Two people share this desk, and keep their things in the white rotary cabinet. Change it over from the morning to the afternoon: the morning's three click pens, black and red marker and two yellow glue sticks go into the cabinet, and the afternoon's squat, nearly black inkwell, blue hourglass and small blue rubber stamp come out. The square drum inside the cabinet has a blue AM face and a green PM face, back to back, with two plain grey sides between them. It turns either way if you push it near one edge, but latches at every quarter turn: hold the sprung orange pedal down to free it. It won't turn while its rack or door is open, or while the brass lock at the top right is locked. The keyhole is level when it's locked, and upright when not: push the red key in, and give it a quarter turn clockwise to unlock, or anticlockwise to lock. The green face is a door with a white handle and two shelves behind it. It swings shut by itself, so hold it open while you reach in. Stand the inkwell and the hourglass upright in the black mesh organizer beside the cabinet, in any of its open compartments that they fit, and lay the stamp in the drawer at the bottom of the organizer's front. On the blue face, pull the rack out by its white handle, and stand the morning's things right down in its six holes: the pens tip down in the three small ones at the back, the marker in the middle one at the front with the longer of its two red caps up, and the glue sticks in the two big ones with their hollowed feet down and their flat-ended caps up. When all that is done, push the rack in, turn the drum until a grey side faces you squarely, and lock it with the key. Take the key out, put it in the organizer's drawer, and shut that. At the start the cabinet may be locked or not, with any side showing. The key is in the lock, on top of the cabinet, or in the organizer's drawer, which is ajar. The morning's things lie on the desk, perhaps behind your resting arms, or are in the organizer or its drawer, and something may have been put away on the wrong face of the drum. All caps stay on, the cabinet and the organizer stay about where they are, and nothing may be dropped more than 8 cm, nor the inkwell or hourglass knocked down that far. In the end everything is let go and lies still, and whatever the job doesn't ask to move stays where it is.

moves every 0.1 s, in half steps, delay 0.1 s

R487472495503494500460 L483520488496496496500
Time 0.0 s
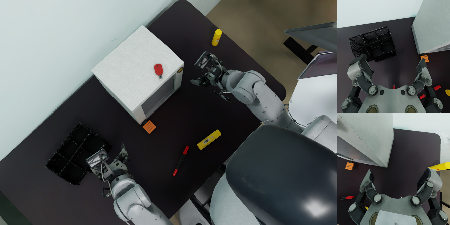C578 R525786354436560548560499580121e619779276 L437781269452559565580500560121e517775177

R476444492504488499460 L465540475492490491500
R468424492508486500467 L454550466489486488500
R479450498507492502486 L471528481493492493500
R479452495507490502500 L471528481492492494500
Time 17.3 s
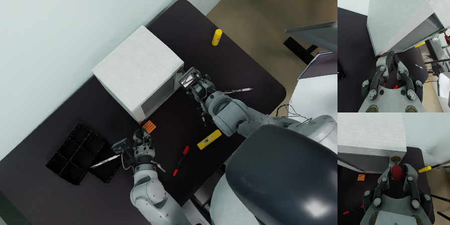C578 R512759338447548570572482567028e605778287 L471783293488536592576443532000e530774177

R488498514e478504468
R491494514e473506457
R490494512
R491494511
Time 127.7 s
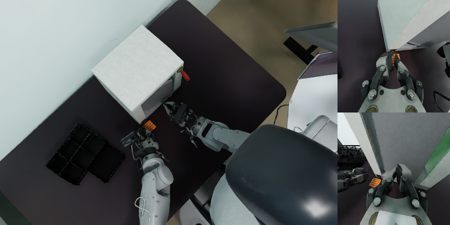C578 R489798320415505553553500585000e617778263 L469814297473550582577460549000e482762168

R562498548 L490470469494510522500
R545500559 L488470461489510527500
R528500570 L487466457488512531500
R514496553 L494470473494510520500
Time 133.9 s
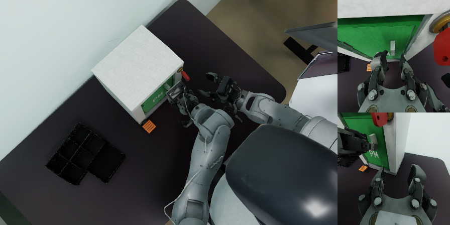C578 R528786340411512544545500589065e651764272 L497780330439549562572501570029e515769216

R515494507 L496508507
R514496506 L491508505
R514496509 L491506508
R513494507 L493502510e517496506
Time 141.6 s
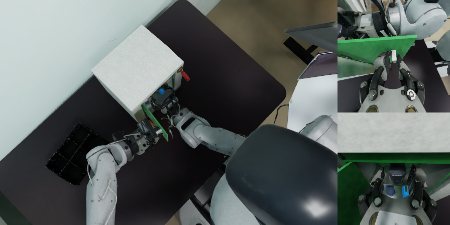C578 R477776334430500572572501570065e596779263 L487780289572549549556500417012e452725184

R490500512
R491502511
R494502508
R497502506
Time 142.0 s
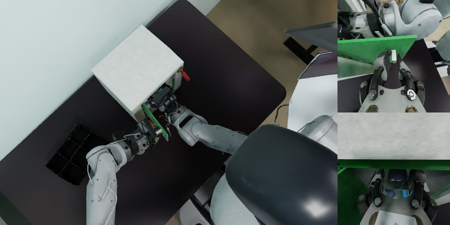C578 R475776336430500572572501570065e595779267 L487780289572549549556500417012e452725184

hold
hold
hold
hold
R501502501500500500460
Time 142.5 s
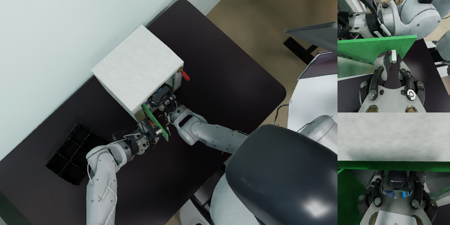C578 R475776336430500572572500570065e594779267 L487780289572549549556500417012e452725184

R501502501500500500460
R500500500500500500460
R500500500501500499460
R500500500501500499460
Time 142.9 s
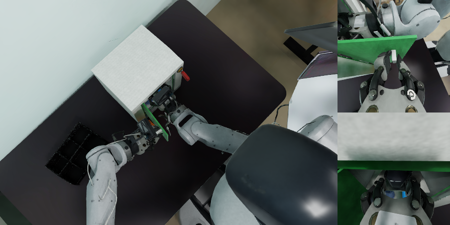C578 R475776336430500572572500570047e594779267 L487780289572549549556500417012e452725184

R500500500500500500460
R501496499
R501490499
R523490478
R544490456
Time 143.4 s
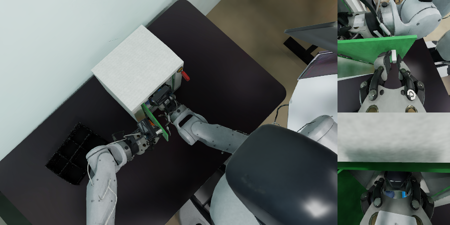C578 R476775336430501572572500570047e595779267 L487780289572549549556500417012e452725184

R535500464
R536502463
R546498456
R538500459
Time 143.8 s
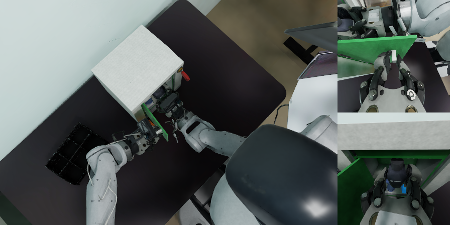C578 R483774328430500572572501570047e602779262 L487780289572549549556500417012e452725184

R539498460
R548490455
R536494463
R518456478501490501490
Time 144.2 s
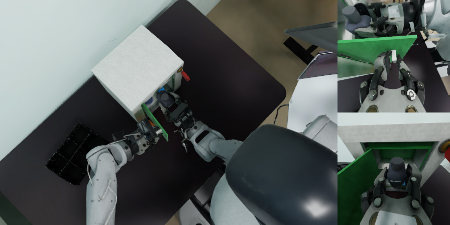C578 R491774320430501572572501570047e611778258 L487780289572549549556500417012e452725184

R509412489501484501490
R507380493504482504490
R504378493504482504490
R504374499504490504490
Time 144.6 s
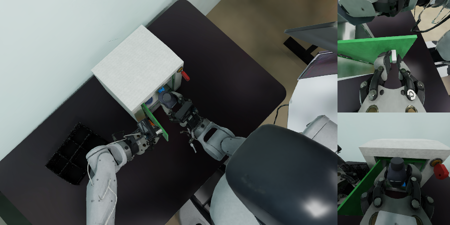C578 R492759317423502563563501577047e614778260 L487780289572549549556500417012e452725184

R504372502
R487396512501504504490
R472420526503510506490
R458460540501514504490
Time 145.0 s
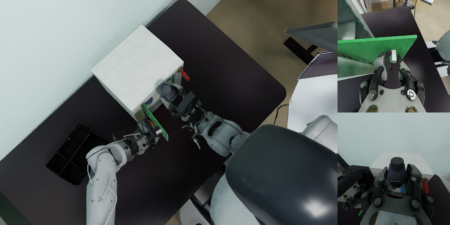C578 R491739319422501563563500578047e605779263 L487780289572549549556500417012e452725184

R455486545500514503490
R459498544500512500490
R478496526501508501490
R482494519500506503490e478498523
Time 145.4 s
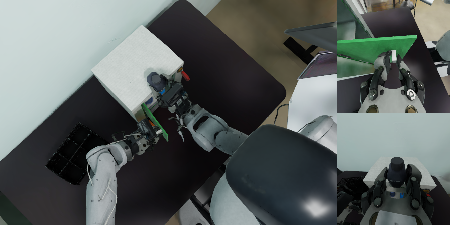C578 R483737327428501569569500572047e592778265 L487780289572549549556500417012e452725184

R481498521501506501490e478498529
R480496519503506500490
R484498518501506501490
R487496515
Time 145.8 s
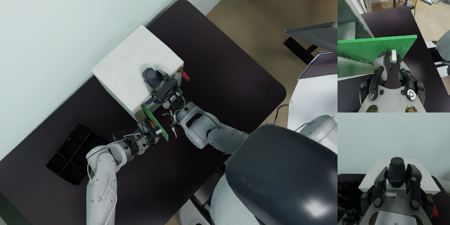C578 R479737331431500572572500569047e588778269 L487780289572549549556500417012e452725184

R490496512501504501490e488498525
R491494511e491498528
R490494510503504500490
R491498511
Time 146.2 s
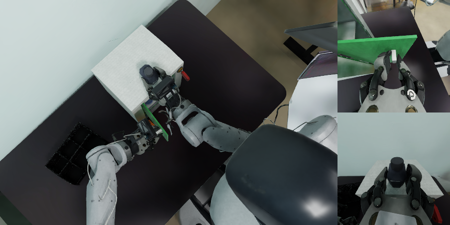C578 R477737333433500574574501567047e585777272 L487780289572549549556500417012e452725184

R493498507
R498494504e498500516
R501494501e500500514
R500496500
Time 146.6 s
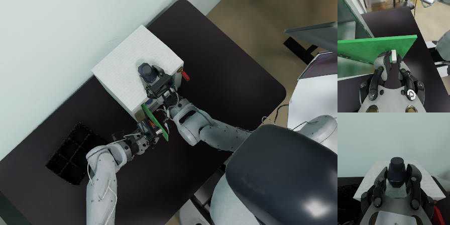C578 R476737335434500575575501566047e584777273 L487780289572549549556500417012e452725184

hold
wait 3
R500506500
R501512499
R501514499
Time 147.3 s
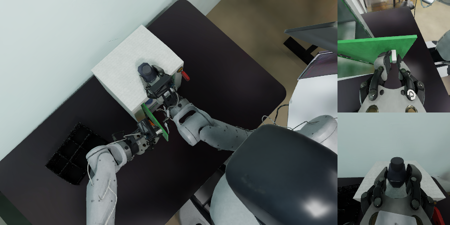C578 R476737335434499575575501566047e584777274 L487780289572549549556500417012e452725184

R501514499
R500514500
R501516499e507502510
R501516499e508502512
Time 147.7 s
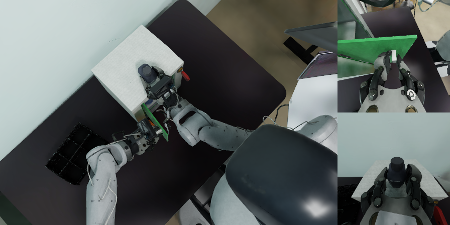C578 R476740335434499575575501566047e586777274 L487780289572549549556500417012e452725184

R500514500
R500506500
hold
hold
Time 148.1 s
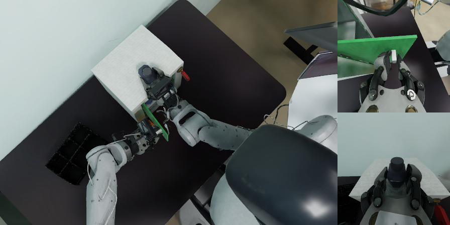C578 R476742335434499575575501566047e587777275 L487780289572549549556500417012e452725184

hold
R500502500499502499514
R500502500500502500513
R499502499499500501511
hold
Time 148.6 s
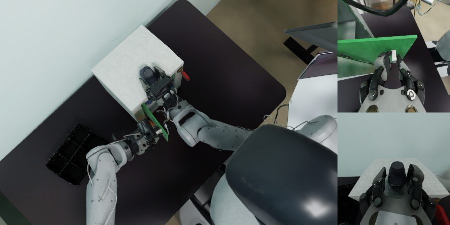C578 R476741335434499576576500566057e587777275 L487780289572549549556500417012e452725184

hold
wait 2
R520500478
R539496454
R529496464
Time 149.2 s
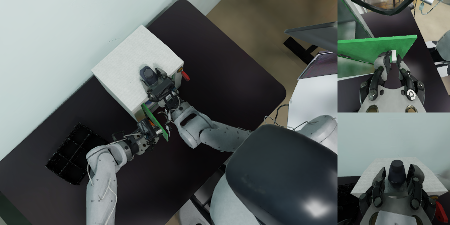C578 R479741332435499576576501565058e588778273 L487780289572549549556500417012e452725184

R531504465
R541506459
R533536466497500497500
R523564484496500496500
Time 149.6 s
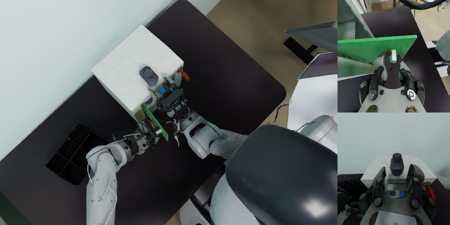C578 R485741325435499576576501565058e594779270 L487780289572549549556500417012e452725184

R517570495496500493500e539502471
R514572498496502493500e533500468
R516576499494502494500
R514580500494502494500
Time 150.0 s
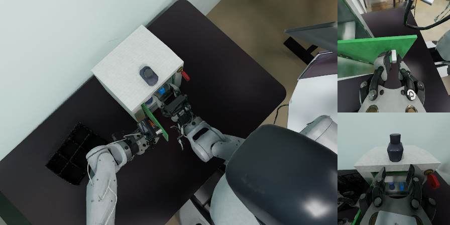C578 R489754323435503576576501565058e602779264 L487780289572549549556500417012e452725184

R511552503
R511552503499502496500e516496471
R513562502499502496500e519494465
R516584499493502493500
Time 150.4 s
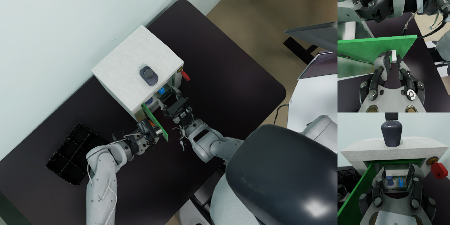C578 R491765323436506577577501564058e607779262 L487780289572549549556500417012e452725184

R510552499496500496500
R511550500497502497500
R513562502496502496500e511494476
R516582502496502493500e511494473
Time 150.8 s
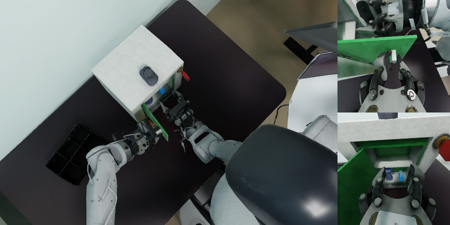C578 R493777323437509577577501563058e609778258 L487780289572549549556500417012e452725184

R511552500
R510552499496500496500
R511560500496500496500
R514574500496502493500
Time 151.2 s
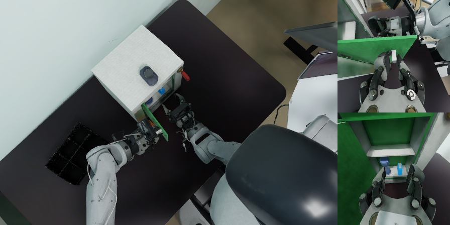C578 R495789323438513577578501563058e611778255 L487780289572549549556500417012e452725184

R511552500e499496484
R510540502e499496484
R507538502496500498500
R508540500
